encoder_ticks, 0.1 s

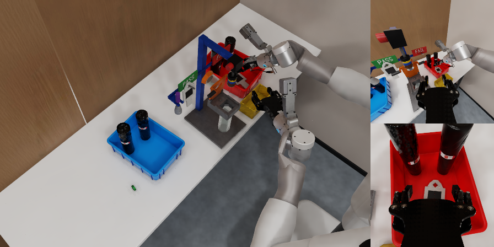R joints 45 18 -25 -59 44 49 -20, 677 -270 99, 67 -5 -74, -4 -100 3, 71. L joints -34 21 62 -112 -51 26 42, 473 -94 262, 83 -50 -26, -52 -86 0, 48. Camera 168 610 1183, 37 -40 -84, -73 -68 0
2559,2258,1762,1376,2549,2609,1816,71,1658,2288,2758,772,1469,2341,2529,48

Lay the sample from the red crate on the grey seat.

2574,2238,1777,1412,2556,2607,1796,72,1658,2288,2758,773,1469,2340,2529,48
